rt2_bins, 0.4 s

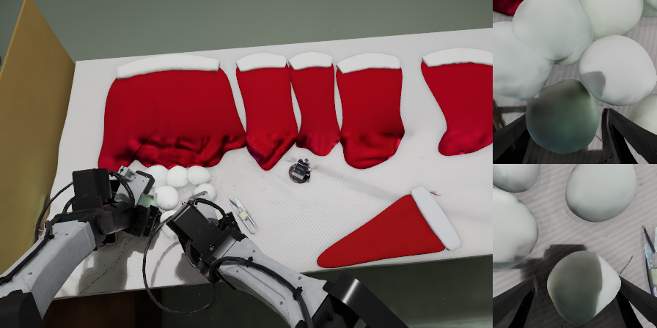R 344 58 22, 43 15 -89, 35 -94 1, 78. L 417 214 18, 41 -22 -89, -44 -90 2, 75. Camera 151 -14 748, 45 -4 -89, -10 -99 -1

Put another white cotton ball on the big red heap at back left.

0 129 128 127 128 128 129 67 128 128 128 128 127 129 76
